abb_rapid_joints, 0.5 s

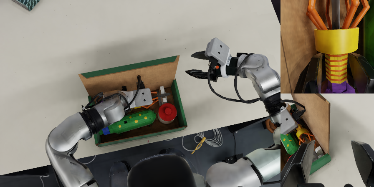R joints -64 -89 51 6 78 26 52, 329 -173 200, 45 74 -51, 82 -57 -10, 49. L joints -93 38 -87 -2 -46 56 -33, 303 22 42, 16 -23 -96, -98 3 -17, 33. Camera 76 37 933, 27 -6 -96, -23 -97 0
T_ROB_R: MoveAbsJ [-63.8,-88.9,50.8,6.5,77.6,25.7,51.6], vmax, fine, tool0;
T_ROB_R: g_MoveTo 49.4;
T_ROB_L: MoveAbsJ [-93.0,38.0,-87.1,-1.6,-45.6,55.6,-32.8], vmax, fine, tool0;
T_ROB_L: g_MoveTo 33.4;

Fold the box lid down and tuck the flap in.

T_ROB_R: g_MoveTo 49.9;
T_ROB_L: MoveAbsJ [-103.2,44.3,-83.3,-8.5,-50.2,60.9,-39.5], vmax, fine, tool0;
T_ROB_L: g_MoveTo 32.8;
